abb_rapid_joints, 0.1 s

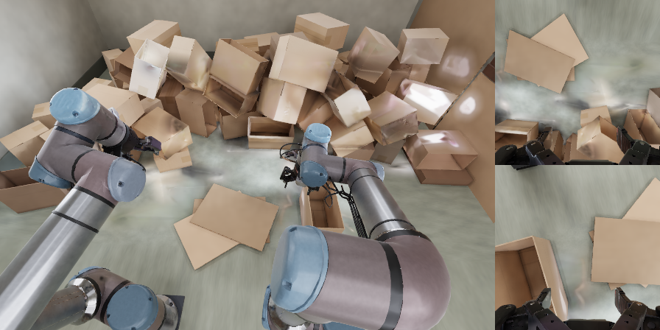R joints 80 -93 118 -115 -86 8, 451 -207 283, 2 6 -100, 29 96 6, 87. L joints 72 -122 112 -105 -83 -21, 400 323 522, 45 -2 -89, -7 100 -5, 88. Camera -116 -35 1074, 66 3 -75, 5 -100 0
T_ROB_R: MoveAbsJ [80.1,-93.2,118.4,-115.2,-86.4,7.6], vmax, fine, tool0;
T_ROB_R: g_MoveTo 87.3;
T_ROB_L: MoveAbsJ [71.5,-122.0,112.1,-105.4,-82.6,-21.0], vmax, fine, tool0;
T_ROB_L: g_MoveTo 87.6;

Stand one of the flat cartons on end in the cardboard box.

T_ROB_R: g_MoveTo 87.1;
T_ROB_L: MoveAbsJ [71.8,-106.2,113.0,-116.1,-84.3,-36.6], vmax, fine, tool0;
